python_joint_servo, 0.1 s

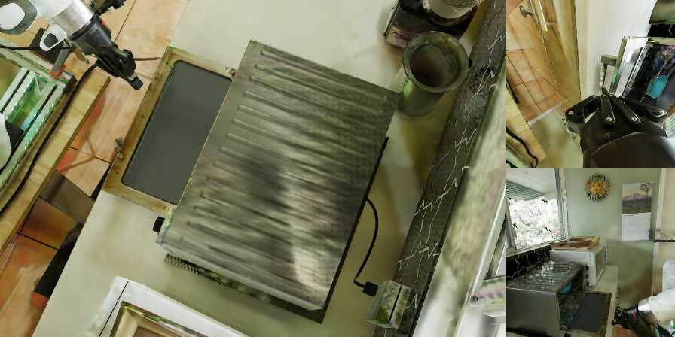R joints -3 -76 97 -164 55 146 126, 287 274 61, 74 -17 -65, 67 10 73, 0. Camera 755 -52 1372, -12 21 -97, 88 48 0
arm.servo_j([-0.056, -1.335, 1.693, -2.868, 0.960, 2.557, 2.197])
arm.gripper.move(0.000)

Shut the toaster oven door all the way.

arm.servo_j([-0.137, -1.301, 1.736, -2.837, 1.012, 2.608, 2.156])
